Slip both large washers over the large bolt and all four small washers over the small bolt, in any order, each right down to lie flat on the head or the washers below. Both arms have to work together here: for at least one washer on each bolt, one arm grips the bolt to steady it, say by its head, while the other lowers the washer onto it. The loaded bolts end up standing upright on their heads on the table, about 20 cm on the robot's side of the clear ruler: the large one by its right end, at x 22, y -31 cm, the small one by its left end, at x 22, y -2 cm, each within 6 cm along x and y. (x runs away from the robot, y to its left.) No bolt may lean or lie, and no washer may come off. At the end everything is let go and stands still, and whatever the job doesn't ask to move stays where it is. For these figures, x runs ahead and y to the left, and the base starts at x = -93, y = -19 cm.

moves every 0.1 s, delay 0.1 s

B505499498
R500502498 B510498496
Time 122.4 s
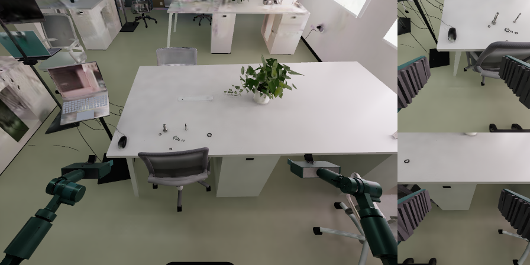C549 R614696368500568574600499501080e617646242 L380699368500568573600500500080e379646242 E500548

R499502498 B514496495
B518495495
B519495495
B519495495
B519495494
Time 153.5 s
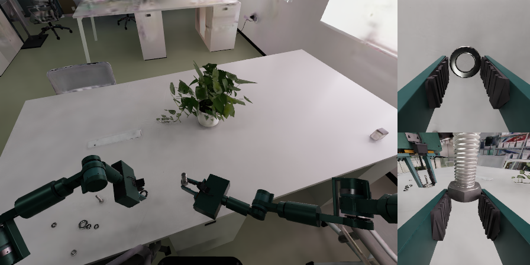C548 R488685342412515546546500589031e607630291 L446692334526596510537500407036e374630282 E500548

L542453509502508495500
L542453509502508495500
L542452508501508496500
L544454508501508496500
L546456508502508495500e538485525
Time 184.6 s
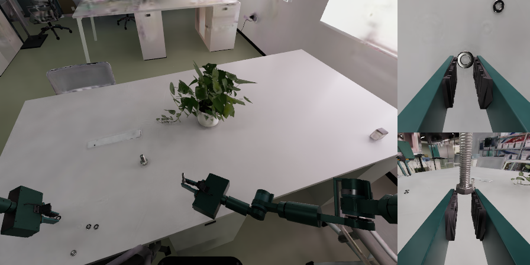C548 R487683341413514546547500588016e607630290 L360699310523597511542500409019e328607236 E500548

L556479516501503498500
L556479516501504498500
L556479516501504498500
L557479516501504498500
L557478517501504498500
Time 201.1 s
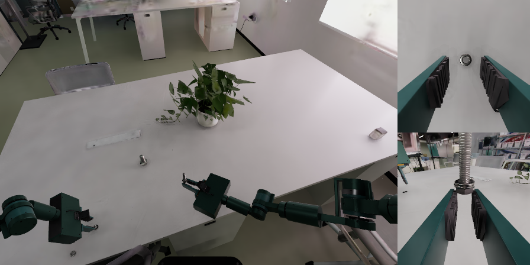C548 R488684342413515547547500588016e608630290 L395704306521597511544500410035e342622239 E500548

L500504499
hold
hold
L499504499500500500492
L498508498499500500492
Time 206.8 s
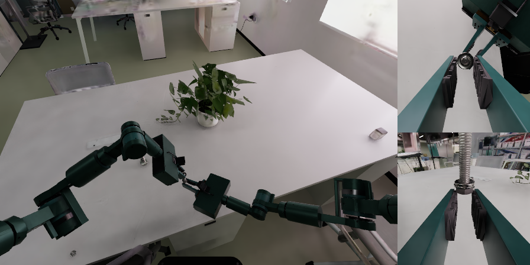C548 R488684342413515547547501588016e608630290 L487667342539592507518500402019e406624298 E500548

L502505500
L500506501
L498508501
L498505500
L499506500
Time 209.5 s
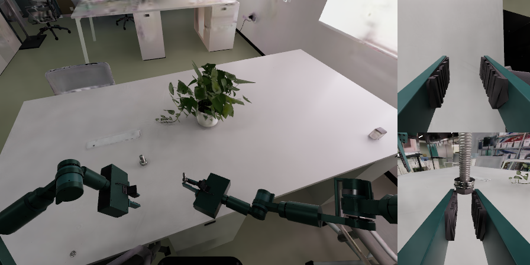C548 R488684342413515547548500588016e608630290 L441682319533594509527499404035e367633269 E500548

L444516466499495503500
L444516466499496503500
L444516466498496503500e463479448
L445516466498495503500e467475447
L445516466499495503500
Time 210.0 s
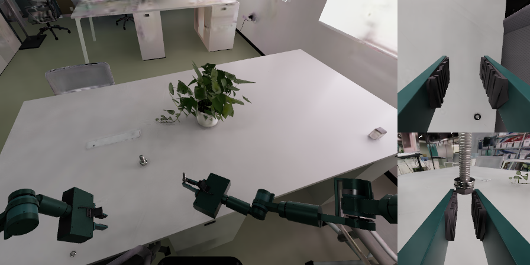C548 R488684342413515547547500588016e608630290 L412690302528596509535499406035e346624243 E500548

L444516466499496503500
L444516465499496502500
L450519469499496502500
L455523471498496503500
L474527483499497502500
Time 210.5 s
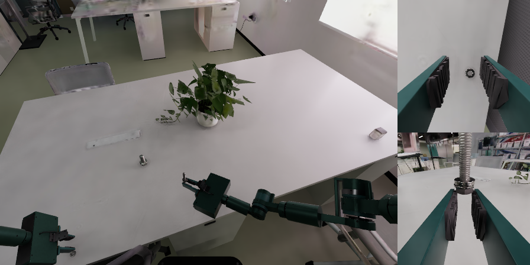C548 R488684342413515547547500588016e608630290 L385699286523597511542500409035e333608221 E500548

L490529493
L499516499
L500504500
hold
hold
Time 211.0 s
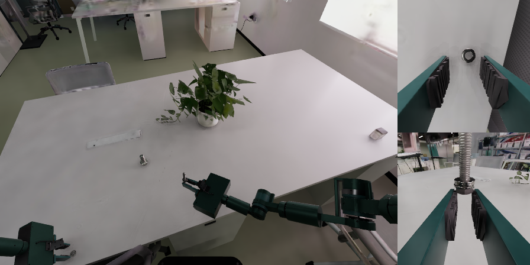C548 R488684342413515547547500588016e608630290 L380708282521597510544500410035e333607218 E500548

L501504499500500499492
L502507498500500499492
L502506498
L502506498
L502508499
L501507499
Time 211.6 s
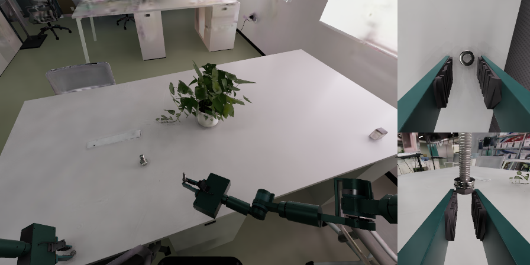C548 R488684342413515547547500588016e608630290 L381710282522597511544500410028e334608217 E500548

L501505500
L500504500
L500503500
L500502500500500500486
L500501500500500500486
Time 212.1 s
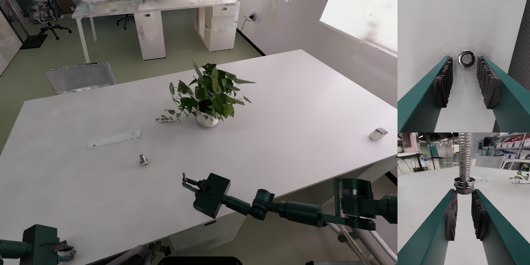C548 R488684342413515547547500588016e608630290 L381713282522597511544500410024e335609217 E500548

L500499499500500500493
L500500499500500500495
L500500499500500500495
L500501500500500500495
L500500500500500500505
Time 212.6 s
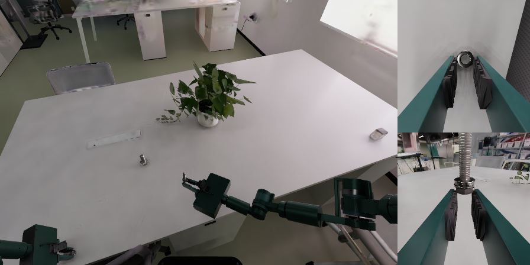C548 R488684342413515547547500588016e608630290 L381713282522597511544500410019e335609217 E500548

hold
L501488500
L502475502
L515468510500502500500
L529466518500503499500
L542469527501504498500
L548474531501504498500
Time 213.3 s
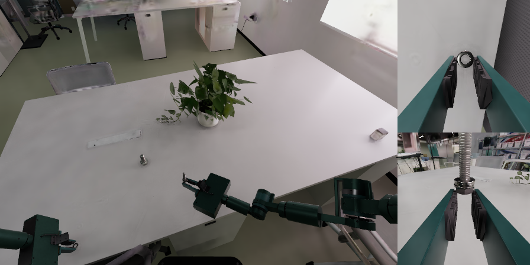C548 R488684342413515547547500588016e608630290 L389699287523597510541500409019e335611223 E500548

L551475533502504497500
L551474533502504497500
L552474533501505498500
L552474533501505498500
L552474533502504497500
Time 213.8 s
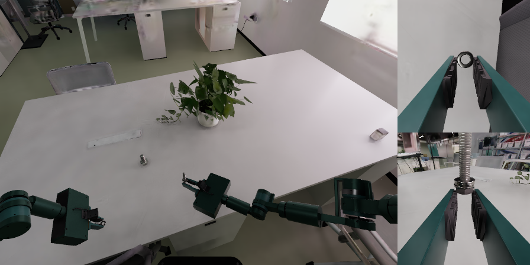C548 R488684342413515547547500588016e608630290 L413687302527596510535499406019e346625244 E500548

L552474533502504497500
L553474533501505497500
L553473533501505497500
L553473532501504497500e551503548
L552473532501504498500e552498545
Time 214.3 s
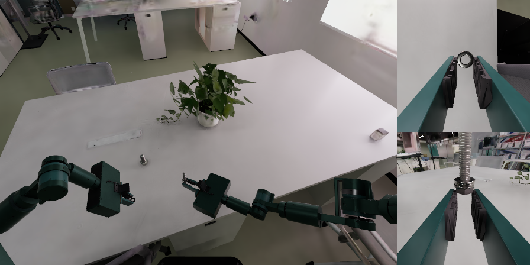C548 R488684342413515547547500588016e608630290 L440673318533594509527500404019e368633272 E500548

L553473531501504498500
L553473532501504497500
L553475531501505497500
L553476530502505497500
L552489522501503498500
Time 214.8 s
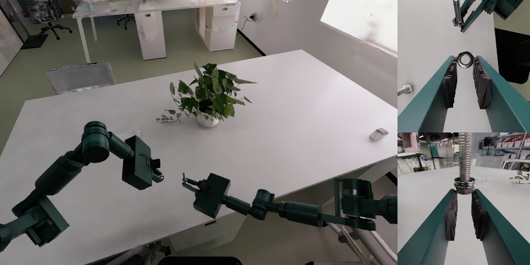C548 R488684342413515547547500588016e608630290 L470659336537592507520500402019e394627294 E500548

L549502514
L531512506
L515516503
L505511500
L501504500
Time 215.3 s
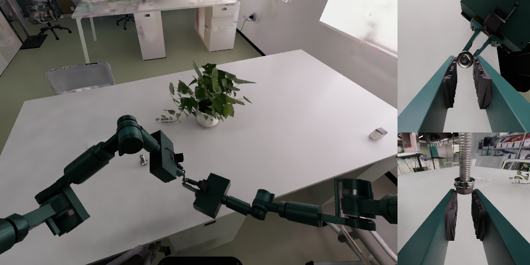C548 R488684342413515547547500588016e608630290 L486662341539592506518499402019e407623300 E500548

hold
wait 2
L499503501
L497506502
L498507501
L499507500
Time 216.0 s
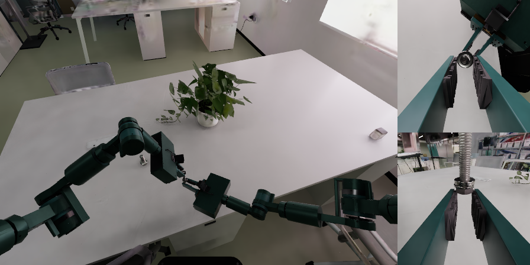C548 R488684342413515547547500588016e608630290 L486664342539592506517499402019e407624299 E500548

L501506500
L503505500
L504505499
L503505500
L502505501
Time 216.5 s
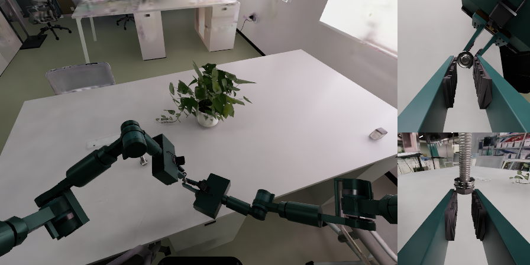C548 R488684342413515547547501588016e608630290 L487667342539592506518499402019e407624298 E500548

L502505501
L500507501
L497508501
L498505500
L499505500
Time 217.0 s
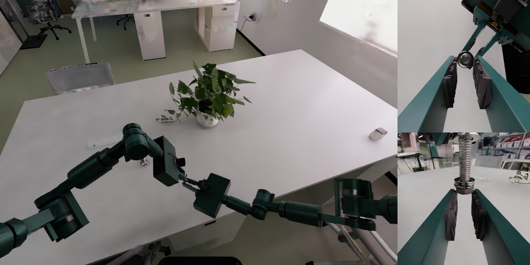C548 R488684343413515547548501588016e608630290 L487670342539592507518500402019e407625297 E500548

L499507501
L500509500
L500509500
L500507500500500500517
L499505500500500500517
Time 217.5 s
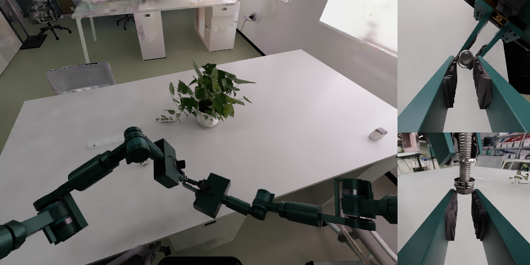C548 R488684342413515547548501588016e608630290 L487674342539592506518499402021e406626296 E500548

L500503500500500500510
hold
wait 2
L501496501
L503493500
L504492501
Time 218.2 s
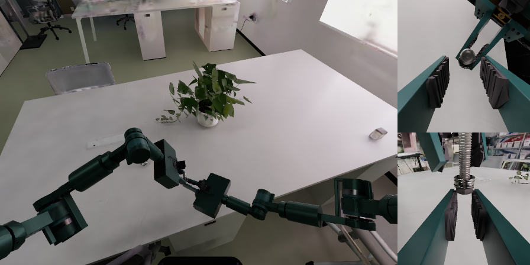C548 R488684342413515547548501588016e608630290 L487674342539592506517500402035e406626296 E500548

L504492501
L502495500500500500465
L500498500500500500465
L500499500500500500474
L500500500500500500485
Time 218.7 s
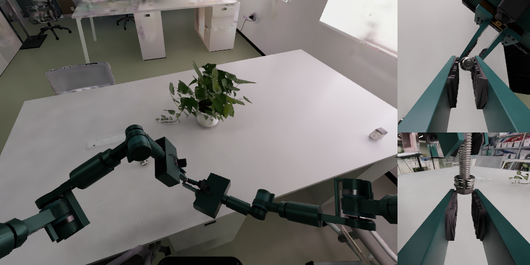C548 R488684342413515547548501588016e608630290 L488672343539592507517500401012e407625297 E500548

L500500500500500500491
L500500500500500500491
R500500500500500500526 L500500500500500500491
R501500500500500500526
R507497497500500500521 L490494505
R512494494500500500509 L481489510
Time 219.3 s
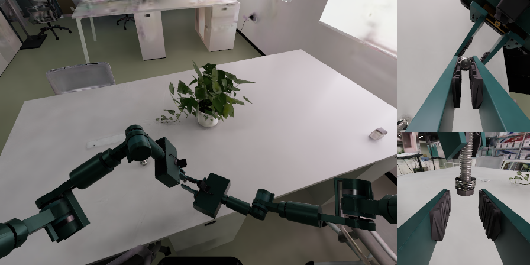C548 R487682342413514547547500588037e609630290 L488671342539592506517499401009e406625297 E500548

R518492492 L464489514500496500491
R522492491 L452491515500494500491
R520492492 L442503512500489501491
R518493493 L440511508500485500491
R510496496 L437516505500484500491
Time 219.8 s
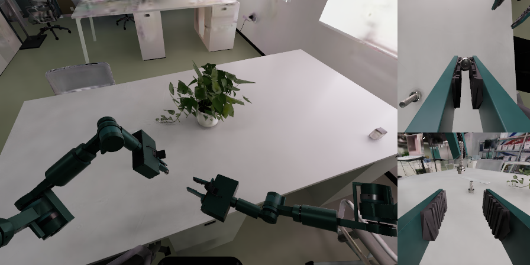C548 R495677337412513546546500589042e620631287 L466668349538592511529500404009e392626296 E500548

R504501499 L437516506500484501491
L437516505500484501491
L438515505500485500491
L437516505500485500491
L438516505500484500491
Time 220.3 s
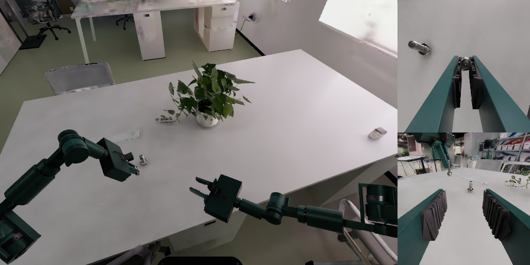C548 R497676337412514546546500589042e624631287 L436675351534592520553500415009e373630283 E500548

L438516505500484500491e475501472
L438516505500484500491
L438516505499484500491
L437515505499484501491
L437515505500484501491
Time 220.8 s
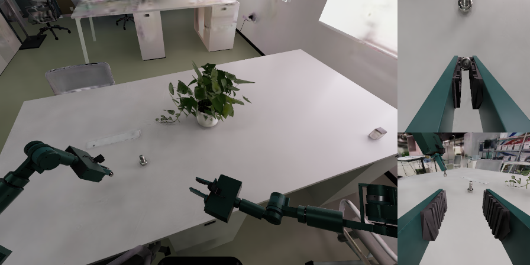C548 R498676337412514546546500589042e624631287 L401684355525592530577499436009e358630269 E500548

L438515504500485500491
L438515504500485500491
L438515505500484500491
L452524504500488500491
L466532503500491500491
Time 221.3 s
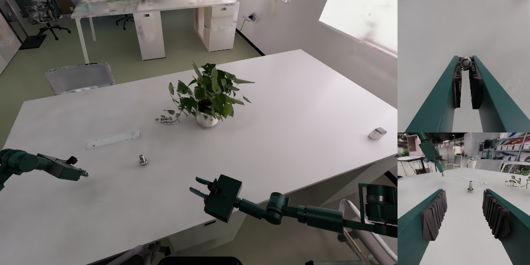C548 R498676337412514546546500589042e624631287 L368692358515592536592500461009e351628262 E500548

L484529501500495500491
L496524500
L500513500
L500503501
hold
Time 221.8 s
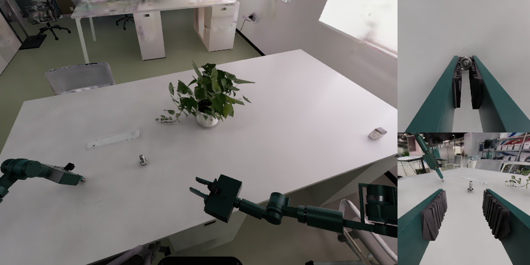C548 R498676337412514546546500589042e624631287 L361704358513592536594499467009e352629261 E500548

hold
hold
L501501501
L501502502
L500503502
L500503500
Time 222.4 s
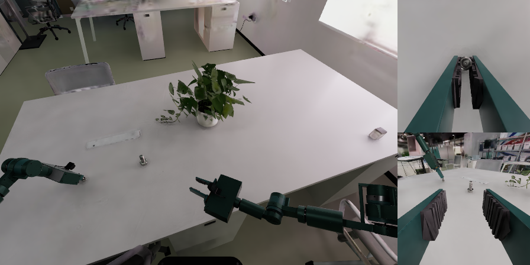C548 R498676337412514546546500589042e624631287 L362704359513592537594499467010e352629261 E500548

L500503500
L500500500
L500500500
hold
hold
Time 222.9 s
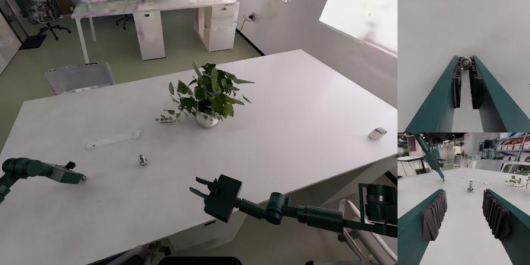C548 R498676337412514546546500589042e624631287 L362704360513592538594500467010e353629262 E500548

L500500500500500500521
L500500499500500500521
L500500499500500500515
hold
hold
hold
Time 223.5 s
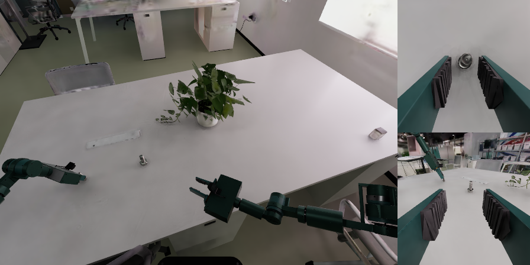C548 R498676337412514546546500589042e624631287 L362705359513592537594500467030e353629261 E500548

L500490500
L500480500
L499467500
L498459499
L495461490
L492465480
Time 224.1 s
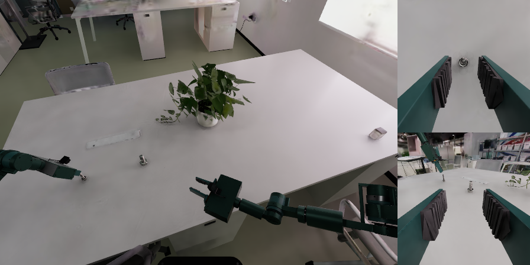C548 R498676337412514546546500589042e624631287 L362690358513592537594500466030e348626260 E500548

L490477477
L491486479
L495494487
L498499496
hold
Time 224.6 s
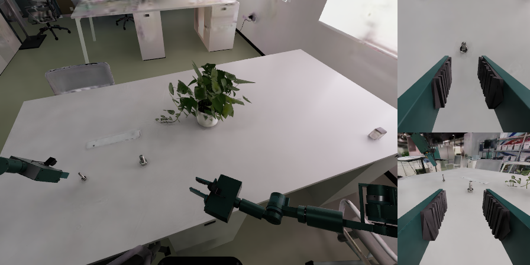C548 R497676337412514546546500589042e624631287 L359681350513592537594500466030e342623253 E500548

hold
hold
hold
hold
hold
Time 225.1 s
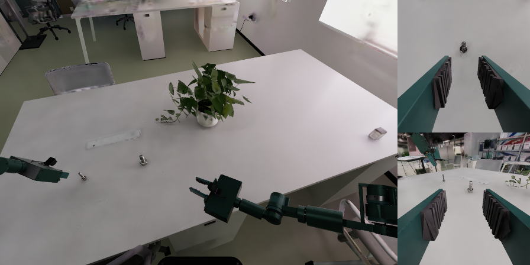C548 R498676337412514546546500589042e624631287 L359681350513592537594500466030e342623253 E500548

hold
hold
hold
hold
hold
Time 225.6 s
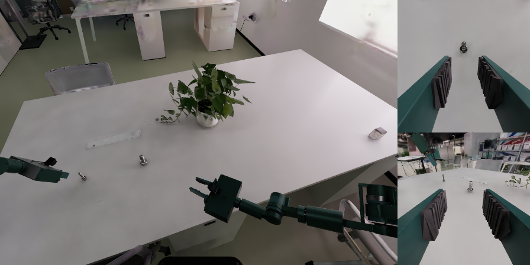C548 R498676337412514546546500589042e624631287 L359681350513592537594500466030e342623253 E500548

hold
hold
hold
hold
hold
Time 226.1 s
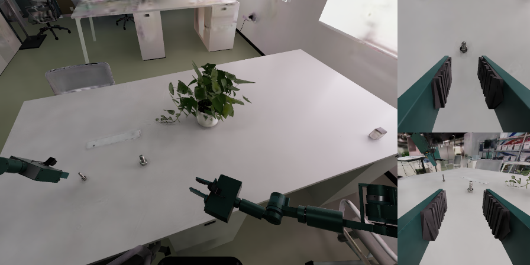C548 R498676337412514546546500589042e624631287 L359681350513592537594500466030e342623253 E500548

done
